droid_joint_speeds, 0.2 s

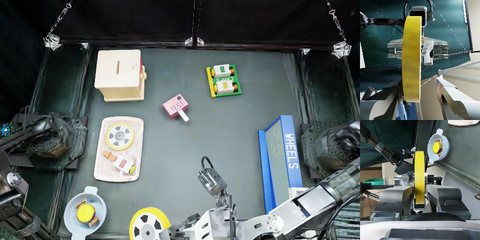R joints 33 10 4 -58 29 152, -250 57 262, -9 88 -47, 16 -46 -88, 14. L joints -62 33 19 115 105 -50, -285 100 240, 26 -84 47, -16 44 88, 38. Camera -201 28 784, 36 2 -93, 4 -100 -1

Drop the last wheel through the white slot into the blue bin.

[0.06, -0.12, 0.11, 0.01, 0.06, 0.01, 1.00, -0.25, -0.38, 0.17, -0.28, -0.14, 0.15, 0.38]
